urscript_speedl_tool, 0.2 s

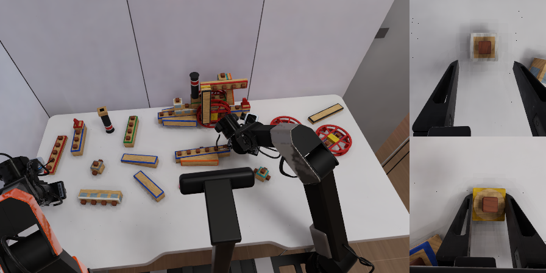R 147 811 613, 20 77 61, 94 3 -35, 31. L -454 774 394, -16 87 47, 95 0 31, 55. Camera 830, 0 78 62, 100 0 0

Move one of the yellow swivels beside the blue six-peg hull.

speedl(in_tool([0.002, 0.000, 0.000, 0.00, 0.00, 0.00]), a=5) # right
rq_move(255) # right
speedl(in_tool([0.000, 0.000, 0.000, 0.00, 0.00, 0.00]), a=5) # left
rq_move(113) # left
